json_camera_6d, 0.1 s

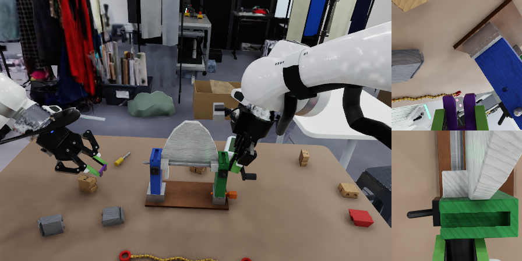R 109 95 758, -32 83 46, 0 -49 87, 25. L -263 101 747, 76 61 23, 45 -75 49, 27. Camera 593, 6 -87 -49
{"right": {"position": [0.109, 0.095, 0.758], "rotation": [-0.947, -0.281, -0.153, 0.004, -0.489, 0.872], "gripper": 0.025}, "left": {"position": [-0.263, 0.101, 0.747], "rotation": [-0.468, 0.271, 0.841, 0.448, -0.748, 0.490], "gripper": 0.027}}

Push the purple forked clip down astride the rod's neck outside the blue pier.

{"right": {"position": [0.109, 0.095, 0.758], "rotation": [-0.947, -0.282, -0.152, 0.005, -0.490, 0.872], "gripper": 0.000}, "left": {"position": [-0.235, 0.085, 0.739], "rotation": [-0.475, 0.419, 0.774, 0.335, -0.727, 0.599], "gripper": 0.000}}
